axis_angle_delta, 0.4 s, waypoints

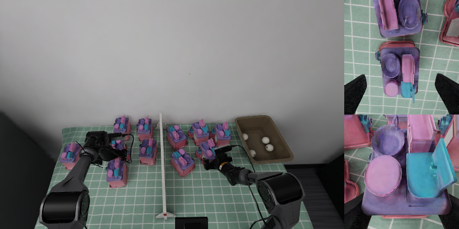R 374 -196 54, 72 21 -67, 28 -96 0, 75. L 329 293 144, 9 2 -100, 8 -100 -1, 99. Camera -66 22 919, 66 -2 -75, -3 -100 -1

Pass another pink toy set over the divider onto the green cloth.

right position: 0.0 0.0 0.0; rotation: -0.40 0.37 0.84 0.6; gripper: 9.9
left position: 0.2 0.1 -1.2; rotation: -0.20 0.98 -0.03 2.5; gripper: 9.9
